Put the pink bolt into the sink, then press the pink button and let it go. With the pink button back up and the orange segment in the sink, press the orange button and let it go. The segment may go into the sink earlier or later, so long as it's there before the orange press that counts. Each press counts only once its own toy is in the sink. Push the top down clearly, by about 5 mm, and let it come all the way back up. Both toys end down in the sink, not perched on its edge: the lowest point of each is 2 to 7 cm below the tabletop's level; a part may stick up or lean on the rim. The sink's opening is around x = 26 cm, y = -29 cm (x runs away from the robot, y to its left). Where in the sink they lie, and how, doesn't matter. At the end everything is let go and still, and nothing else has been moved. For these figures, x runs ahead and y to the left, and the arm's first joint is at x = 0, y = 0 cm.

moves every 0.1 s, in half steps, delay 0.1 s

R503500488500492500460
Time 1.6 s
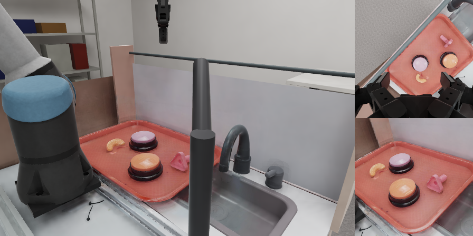C520 R490510421499600501507501400085

R506498476500486500460
R511506447500468500461
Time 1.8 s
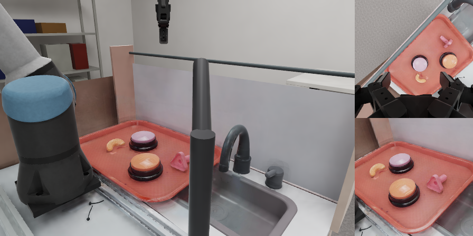C520 R491510419499600501511501401067

R517516427500458500477
R522556415500448498492
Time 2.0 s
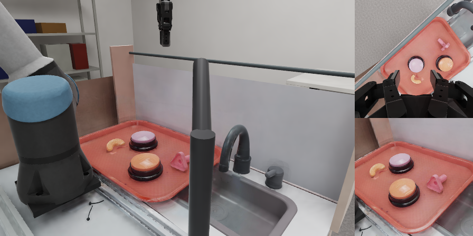C520 R492511413500600501523501403044

R521586419500450498500
R523618427500450498500
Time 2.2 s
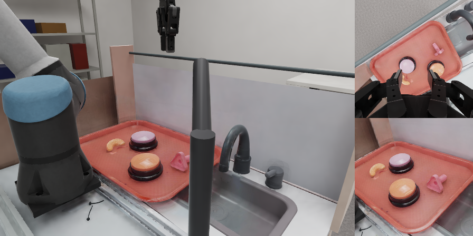C520 R494518406501600501538501408044

R522624431500454500500
R526632438500456500500
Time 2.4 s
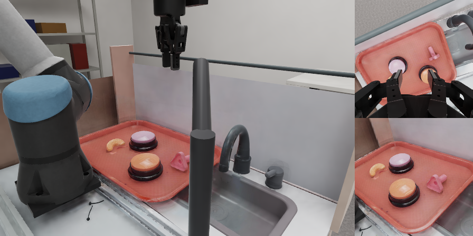C520 R497528400501600501552500414044

R526634442500458500500
R531636448500460500500
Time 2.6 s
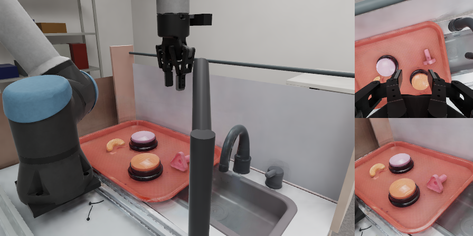C520 R500540394501600501563500422044

R531638454500462502500
R528628464498468502500
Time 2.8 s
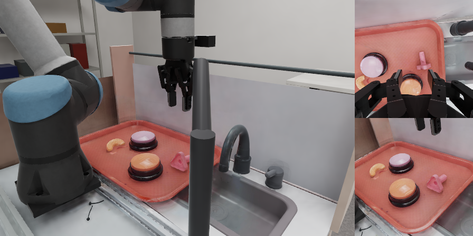C520 R503552390502600501572500430044

R524618473498474504500
R513584485498486502500
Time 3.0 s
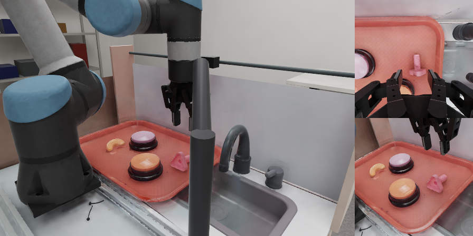C520 R506562387501600500578499437044

R503560492500494502500
R496528498
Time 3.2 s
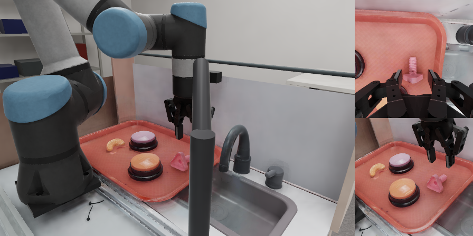C520 R507568386501600500579499439044

R494514500
R496504502
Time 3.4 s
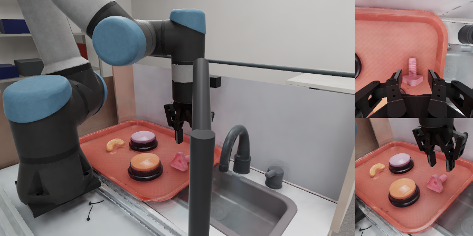C520 R506570386501600500579499439044

R496502502
R496504500
R496502500
hold
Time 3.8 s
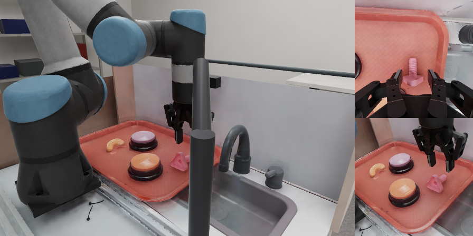C520 R506570386501600500579500439044

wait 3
R496510500
R494520502500496502500
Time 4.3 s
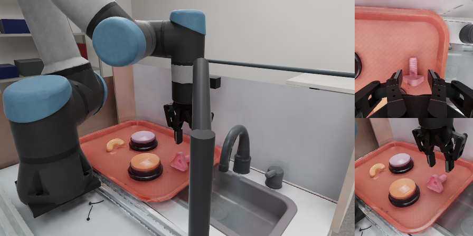C520 R506570386500600500579500439044

R494540502
R496550500
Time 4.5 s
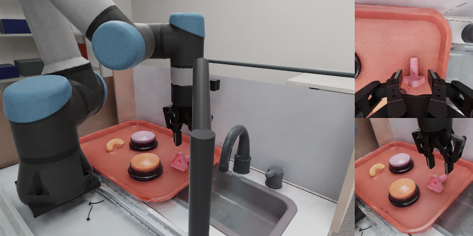C520 R505573387500600500580500440044

R498548500
R498536500
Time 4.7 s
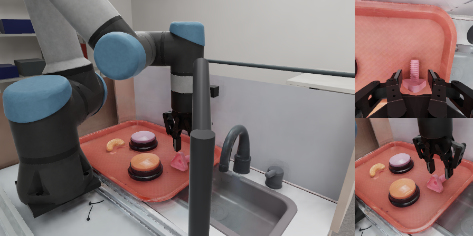C520 R505578387500600500580500440044

R500526500
R498524498
